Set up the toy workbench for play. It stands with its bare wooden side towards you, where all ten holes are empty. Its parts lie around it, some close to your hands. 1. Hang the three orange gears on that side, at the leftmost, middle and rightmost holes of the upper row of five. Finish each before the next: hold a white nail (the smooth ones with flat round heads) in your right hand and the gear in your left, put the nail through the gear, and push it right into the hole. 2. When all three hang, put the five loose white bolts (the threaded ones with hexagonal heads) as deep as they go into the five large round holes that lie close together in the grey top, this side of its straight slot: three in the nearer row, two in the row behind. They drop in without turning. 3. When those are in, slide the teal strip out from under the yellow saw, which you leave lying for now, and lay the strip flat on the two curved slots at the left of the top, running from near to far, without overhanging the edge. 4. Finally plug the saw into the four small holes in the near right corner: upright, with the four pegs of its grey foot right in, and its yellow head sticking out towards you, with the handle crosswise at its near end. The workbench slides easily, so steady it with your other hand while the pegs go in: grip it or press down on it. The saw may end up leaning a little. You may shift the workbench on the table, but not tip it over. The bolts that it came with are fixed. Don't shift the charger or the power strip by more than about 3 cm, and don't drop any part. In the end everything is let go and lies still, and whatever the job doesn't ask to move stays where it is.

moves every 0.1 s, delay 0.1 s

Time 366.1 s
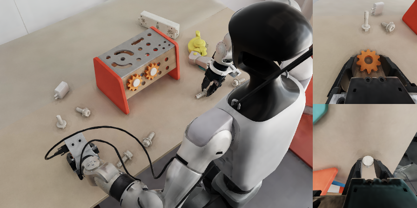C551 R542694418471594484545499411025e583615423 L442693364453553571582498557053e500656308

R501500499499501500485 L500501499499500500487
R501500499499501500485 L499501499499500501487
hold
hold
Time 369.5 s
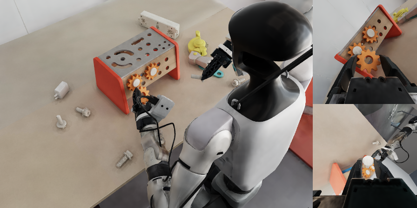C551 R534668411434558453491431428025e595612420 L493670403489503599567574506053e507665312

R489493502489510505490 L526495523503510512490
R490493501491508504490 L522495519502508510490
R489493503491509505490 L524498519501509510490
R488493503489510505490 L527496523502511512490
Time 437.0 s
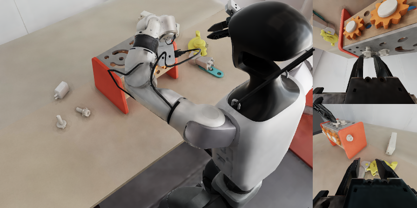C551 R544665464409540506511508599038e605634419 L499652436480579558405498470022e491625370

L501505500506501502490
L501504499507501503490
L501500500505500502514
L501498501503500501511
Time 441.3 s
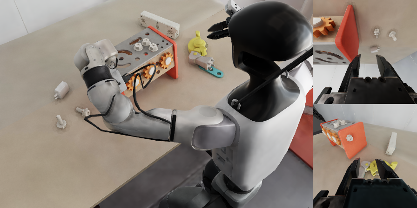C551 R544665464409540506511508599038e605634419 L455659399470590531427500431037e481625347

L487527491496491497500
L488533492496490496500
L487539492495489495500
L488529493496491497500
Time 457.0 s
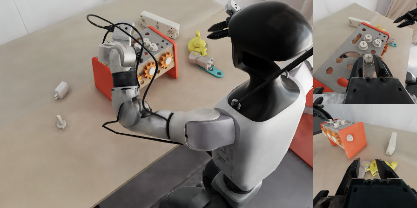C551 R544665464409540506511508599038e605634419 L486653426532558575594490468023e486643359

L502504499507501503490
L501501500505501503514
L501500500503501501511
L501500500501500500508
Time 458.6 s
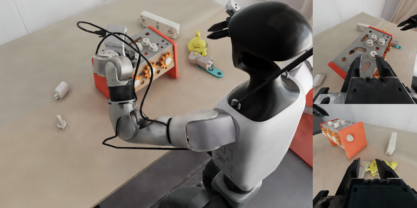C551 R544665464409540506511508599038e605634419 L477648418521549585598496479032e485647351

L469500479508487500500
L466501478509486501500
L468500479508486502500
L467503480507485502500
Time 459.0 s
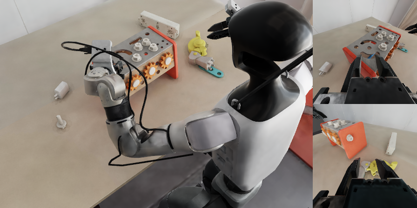C551 R544665464409540506511508599038e605634419 L468650411510543590599494492032e486652345

L467508480506485502500
L469512480505486502500
L469513480505485503500
L469516480505485503500
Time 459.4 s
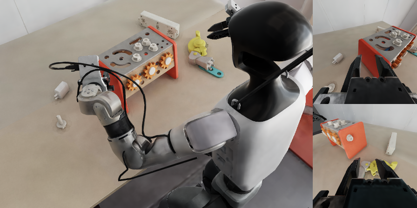C551 R544665464409540506511508599038e605634419 L457655403491536593599495511032e489659340

L469518480504485503500
L469519480503485503500
L469522480502485503500
L470524479502485503500
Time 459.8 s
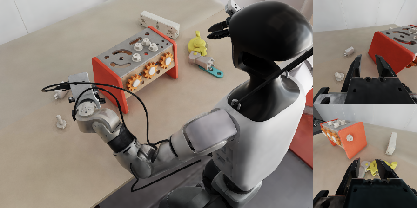C551 R544665464409540506511508599038e605634419 L447663396474532591595495529032e494664337

L471526479502485503500
L472526480502485503500
L473525482501486503500
L481518487500490503500
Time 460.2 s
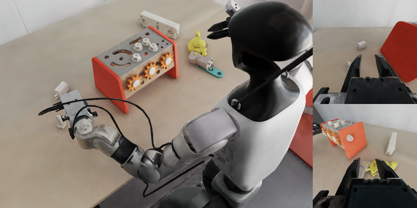C551 R544665464409540506511508599038e605634419 L437672389457529585588495546032e498668336

L485516489499492503500
L487515490499494503500
L488514491499494502500
L490512492500495502500
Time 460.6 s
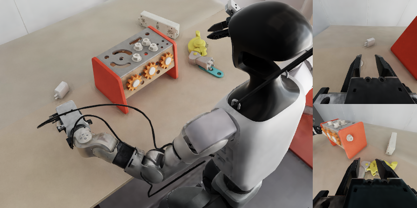C551 R544665464409540506511508599038e605634419 L432677385448528581584497555032e500669336

L492510494500496501500
L494508496499497502500
L495507497499498501500
L496505498499498502500
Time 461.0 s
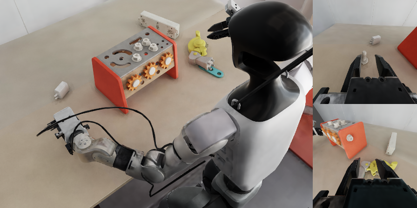C551 R544665464409540506511508599038e605634419 L430681383444527578580497559032e500669337

L495505497
L495504498499498502500
L497503499
hold
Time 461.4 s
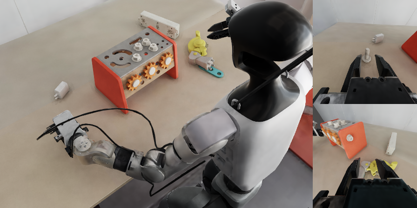C551 R544665464409540506511508599038e605634419 L428683382441527576578497562032e500669337

L500499502
L500499502
L501498502
L501498502
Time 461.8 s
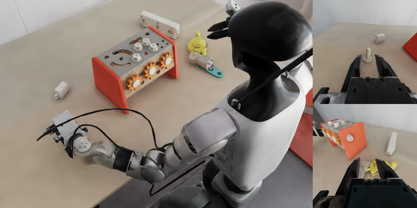C551 R544665464409540506511508599038e605634419 L428683382441527576578497562032e500669337

L501498502
L501498502
L501498502
L501498502
L501498502
L501498502
L501499502
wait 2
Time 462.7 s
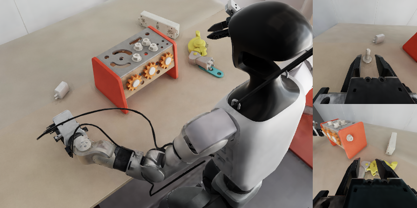C551 R544665464409540506511508599038e605634419 L428683382441527576579498562032e500669337

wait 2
L496502504
L492503508
L493504506
L495505506
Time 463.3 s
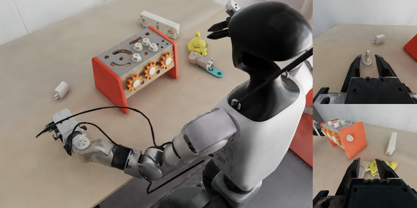C551 R544665464409540506511508599038e605634419 L426683384441527576579498561032e498668338

L495506506
L494505507
L497504504
L497503504
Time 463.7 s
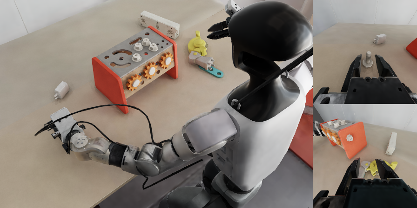C551 R544665464409540506511508599038e605634419 L425685386441527576579498561032e497667340

L496503505
L495504507
L496504506
L498502504500500500473
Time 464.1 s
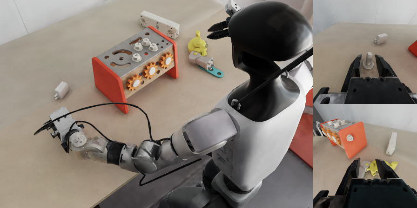C551 R544665464409540506511508599038e605634419 L424686387441527576579498561032e495666341

L499501502500500500473
L499499501500500500486
hold
hold
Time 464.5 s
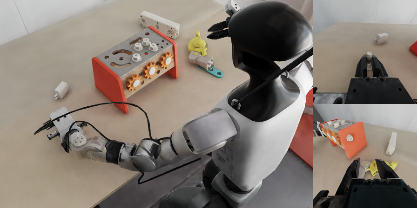C551 R544665464409540506511508599038e605634419 L424687388441527576579498562010e495665342

hold
hold
hold
hold
hold
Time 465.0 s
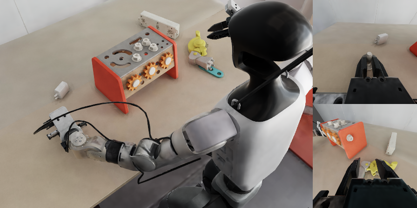C551 R544665464409540506511508599038e605634419 L423686388441527576579498561010e495665342

L504494500495503498490
L509488500490507496490
L513490499485510494490
L516499498483511493490
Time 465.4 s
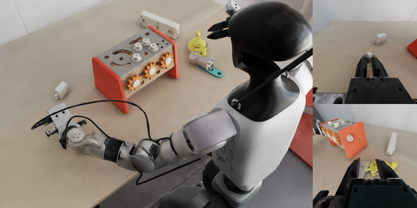C551 R544665464409540506511508599038e605634419 L425683388447536576582501557010e493664341

L517507498481511492490
L517508499481511492490
L516507499481511491490
L517507498482511491490
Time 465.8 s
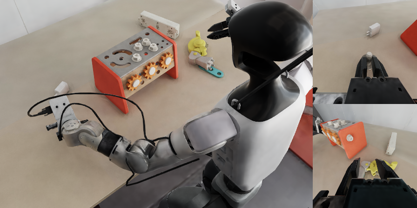C551 R544665464409540506511508599038e605634419 L429684387459555573589505546010e490660339

L517509497482511491490
L517511496481511491490
L517509496481510491490
L516510495481510491490
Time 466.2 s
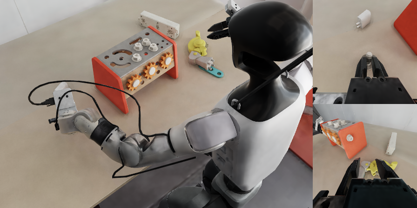C551 R544665464409540506511508599038e605634419 L435685388477575562595504530010e486653341

L511508495487506494490
L510508494488506494490
L510506496489506495490
L509505496488506495490
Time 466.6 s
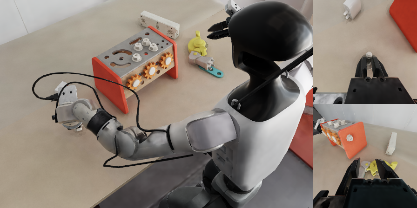C551 R544665464409540506511508599038e605634419 L439687387488585551598502520010e484649344

L507507496490505496490
L505509496493503497490
L504509497495503497490
L504507500496502497490
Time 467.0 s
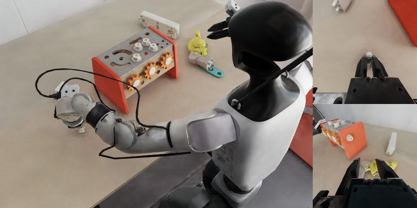C551 R544665464409540506511508599038e605634419 L441689385493590543599500516010e483646347

L504504502498502498530
L503503501499501499530
L503502501500501499523
L502502502501501499505
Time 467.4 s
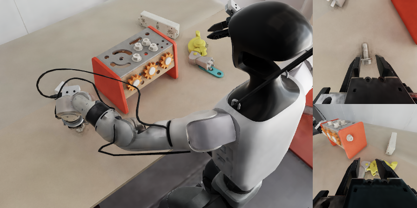C551 R544665464409540506511508599038e605634419 L441690385495591541599499514038e483646348

L502502502
L502501501
L502501501
L502501502
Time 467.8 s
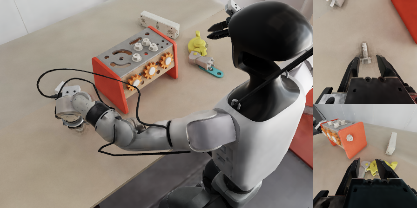C551 R544665464409540506511508599038e605634419 L441690385495591541599499514039e483646348

L501500502
L501500502
L502500502
L501500503
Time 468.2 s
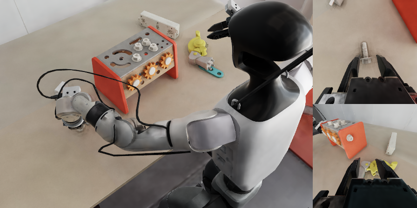C551 R544665464409540506511508599038e605634419 L441690385495591541599499514039e483646348

L501499503
L501500502
L502500503
L502500503
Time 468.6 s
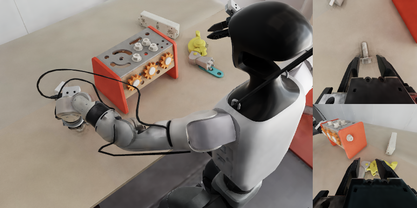C551 R544665464409540506511508599038e605634419 L441690385495591541599499514039e483646347

L502500503
L502500503
L502500502
L502500502
L501484499502497499500
L501469494503495500500
L500474487507490500500
L500489482509487500500
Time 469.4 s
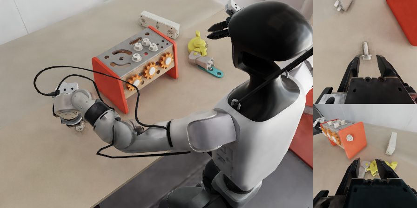C551 R544665464409540506511508599038e605634419 L441684382491591542598501519039e483646344

L501503491509490499500
L497504501507494501500
L498504505505498501500
L499508503
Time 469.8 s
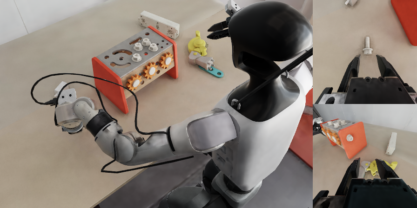C551 R544665464409540506511508599038e605634419 L441686380488588547596499527039e484649340

L499509502
L499509504
L500507502
L500507501
